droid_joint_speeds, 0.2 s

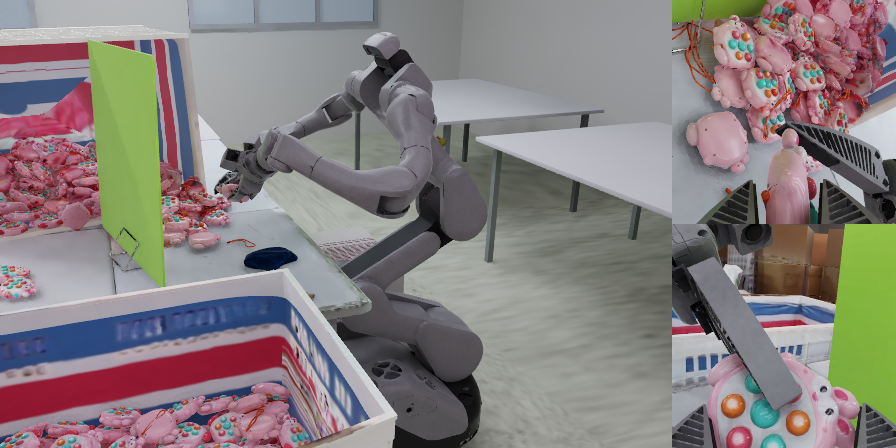R joints -91 -69 16 -130 51 1 25, 439 -75 192, 53 82 -21, 85 -52 8, 97. L joints 15 56 33 -120 -140 53 35, 443 -56 204, 19 -82 -54, -41 -57 71, 43. Base. Camera 795 1738 760, -33 -88 -34, -94 35 0

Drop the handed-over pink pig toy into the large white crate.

[0.00, 0.00, 0.00, 0.00, 0.00, -0.01, 0.00, 0.53, 0.02, -0.01, -0.01, -0.02, 0.06, -0.01, 0.00, 1.00, 0.000, 0.000, 0.00]
